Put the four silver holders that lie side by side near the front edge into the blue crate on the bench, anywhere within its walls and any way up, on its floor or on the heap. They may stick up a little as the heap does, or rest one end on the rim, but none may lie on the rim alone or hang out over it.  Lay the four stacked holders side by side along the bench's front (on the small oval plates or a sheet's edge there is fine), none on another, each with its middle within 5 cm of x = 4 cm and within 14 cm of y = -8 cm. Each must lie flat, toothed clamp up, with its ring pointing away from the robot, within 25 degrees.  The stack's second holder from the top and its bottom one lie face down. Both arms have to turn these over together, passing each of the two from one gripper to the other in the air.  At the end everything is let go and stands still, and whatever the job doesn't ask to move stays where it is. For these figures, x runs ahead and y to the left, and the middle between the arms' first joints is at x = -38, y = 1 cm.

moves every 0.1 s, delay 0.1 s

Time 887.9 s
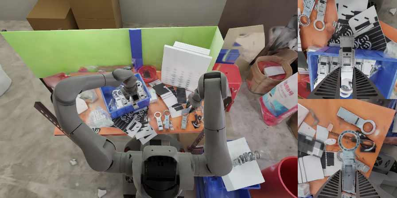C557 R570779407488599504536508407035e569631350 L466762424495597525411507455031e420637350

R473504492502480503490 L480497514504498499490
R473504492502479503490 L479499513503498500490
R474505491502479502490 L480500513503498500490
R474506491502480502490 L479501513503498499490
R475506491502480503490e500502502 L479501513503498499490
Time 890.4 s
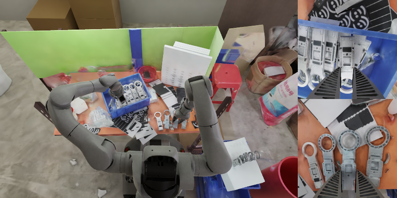C557 R550805396481598501597518485035e560645361 L443780438495594534415514449031e410649353

R499504501500500500516 L499503502500500500514
R499502501500500500516 L499501502500500500514
R499502500500500500515 L500500502501500500513
R499502500
hold
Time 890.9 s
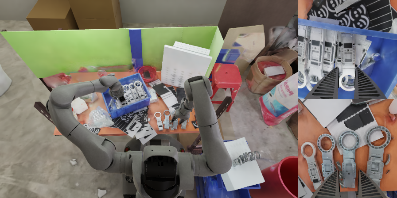C557 R550805397482598501597518486049e560646361 L442781439495594534415514448043e410649353

hold
hold
hold
hold
hold
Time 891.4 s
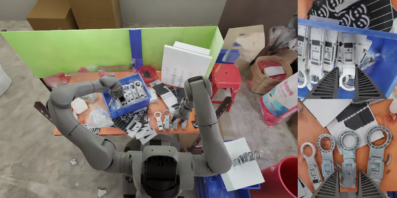C557 R550806397482598501597518485050e560645361 L442781439494594534415514448043e410649353

hold
R500485500 L500490500
R500471500 L500480500
R500463502499505500500 L501476498
R500462504498510500500 L503475498
R502465508498515500500 L506477497499501500500
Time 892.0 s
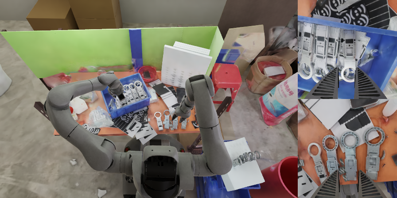C557 R550794396482598500596518478050e560639357 L442772439494593535416514448043e410646350

R504468510498518500500 L509479496
R507476509498519500500 L515485493498503500500
R509482509498519500500e513491494 L521490490497504500500
R511488508497519500500e515494496 L523495488497504501500
R512489509497519500500 L523497488497504501500e504499503
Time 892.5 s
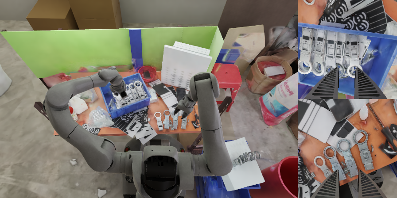C557 R554783401482598502582516445050e562634352 L449765436495594533413512452043e411642348

R514492508498519500500 L522498488498503501500e504500503
R514494507498519500500 L521502487497503500500
R515495505497519499500 L522502488497503500500
R514495506497519499500e512497498 L522502488497503501500
R515497505497519499500e514497498 L523502487497503501500
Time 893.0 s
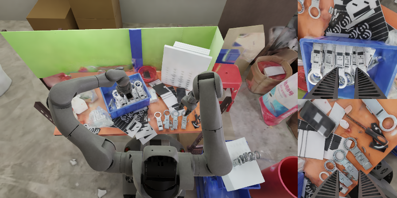C557 R561780405484599503561513421050e565632351 L459764432496595531411510456043e414641350

R513496508498519500500 L523502488498504501500
R513496507498519500500 L522502488498504500500
R518496508498519499500 L522502487497503500500
R518497508497519499500 L522502488497503501500
R519497508497520498500 L522503488497503501500
